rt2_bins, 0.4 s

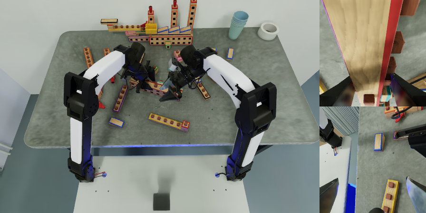R 282 -11 184, -28 77 -57, 88 -2 -47, 86. L 396 35 83, -1 -46 -89, 94 -30 14, 43. Camera -125 -9 823, 48 1 -88, -1 -100 -1

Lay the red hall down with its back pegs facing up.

0 133 125 137 128 130 126 5 113 131 140 126 78 119 255
